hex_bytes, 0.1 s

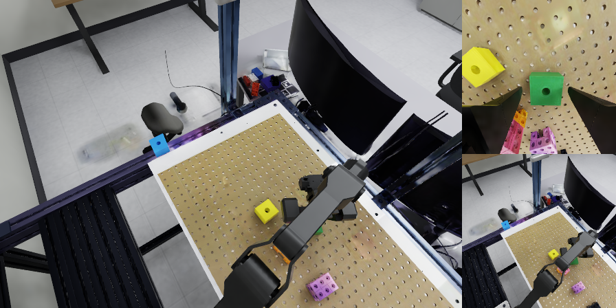R 224 703 212, 0 100 3, 100 0 5, 76. Camera 754, 0 86 51, 100 0 0

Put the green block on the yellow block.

7F27FB83E8057EC7FD1B6
